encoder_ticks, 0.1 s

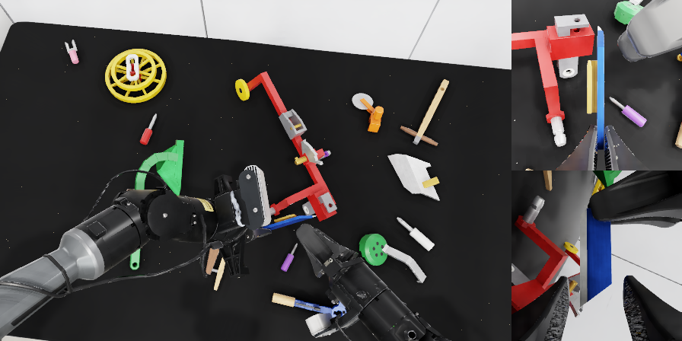R joints 36 88 -15 -7 -57 -110, 271 -73 116, 71 67 -21, -11 40 91, 37. L joints -37 95 -61 -42 33 69, 282 -1 95, 17 -61 -77, -96 -27 1, 4. Camera 103 -8 800, 36 3 -93, 9 -100 0
2457,3050,1874,1971,1396,796,37,1623,3130,1359,1572,2429,2831,4

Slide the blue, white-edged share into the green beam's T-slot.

2453,3041,1878,1964,1406,798,37,1623,3130,1359,1572,2429,2831,0
